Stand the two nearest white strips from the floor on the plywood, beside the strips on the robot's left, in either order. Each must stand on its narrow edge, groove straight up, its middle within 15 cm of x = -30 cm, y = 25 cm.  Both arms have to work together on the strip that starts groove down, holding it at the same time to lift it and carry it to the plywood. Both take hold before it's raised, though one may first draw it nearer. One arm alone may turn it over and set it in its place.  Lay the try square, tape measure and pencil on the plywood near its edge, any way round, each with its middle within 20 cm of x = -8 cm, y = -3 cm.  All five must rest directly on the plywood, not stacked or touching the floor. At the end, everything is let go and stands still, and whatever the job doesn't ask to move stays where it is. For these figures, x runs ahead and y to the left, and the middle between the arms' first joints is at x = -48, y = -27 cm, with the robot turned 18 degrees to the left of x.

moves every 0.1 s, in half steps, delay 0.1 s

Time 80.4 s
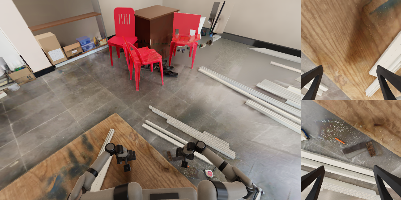C545 R563780363502600500404502527082e619711299 L450768352500600498404500471089e416693280

R495534514500520500500 L421494510504476500500
R495526524502522500500 L428494509504476500500
R489536518500524502495 L424496506502476500500
R491546514500526502495 L426494509502476500500
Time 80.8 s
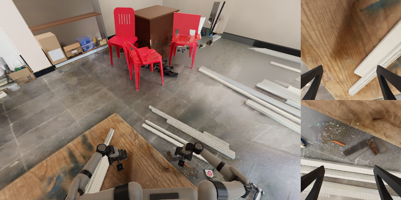C545 R562786367503600500409502542080e617714300 L435768352500600498410499456089e415689277

R494540510500520502500e490514506 L438494509502482500500
R491542512500522502500e486514509 L458494508504488500500
R493548520500530502500 L468494508504488498500
R489548528502532502494 L476494509504492500500
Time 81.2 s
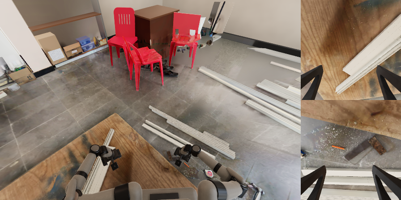C545 R561794370502600500418502558077e614719301 L425768352500600498415499447089e415687276

R485556519500532502494 L488494509
R485558517500532504494 L500494510
R487556519500532504500 L500494510
R489554522500534502495 L500494510
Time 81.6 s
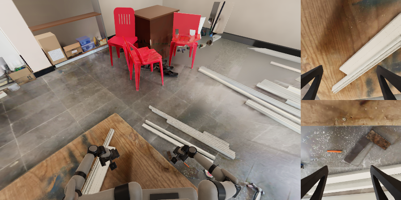C545 R560804373502600499431502573070e610726302 L423768352500600498417499445089e415687276

R487552521502534502500e465532510 L500492510
R485552521502532504495e463530510 L502496506
R489554520500530502500 L502498504
R485552521500532502500
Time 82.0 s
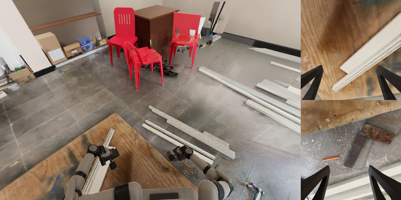C545 R559815379501600500453501588063e602733304 L423768353500600500416500445089e415687276

R485550517500530502500
R489534512502520502500
R492528510502516502494
R495526512502516500494
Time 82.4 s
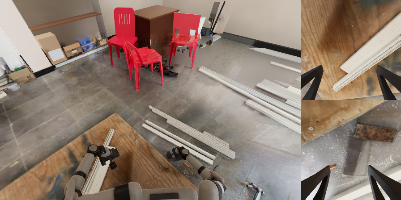C545 R557822382500600500467500594060e595738306 L423767353500600500416500445089e415687276

R496524510500514500500
R492522506500512502500
R496518508502510502500
R498512504502506500500
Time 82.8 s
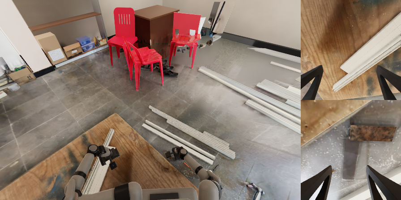C545 R556826384500600500475500597057e592740307 L423767353500600500416500445089e415687276

R500512502500506500500
R500514504500508500500
R500516506500510500500
R498514504500508500500
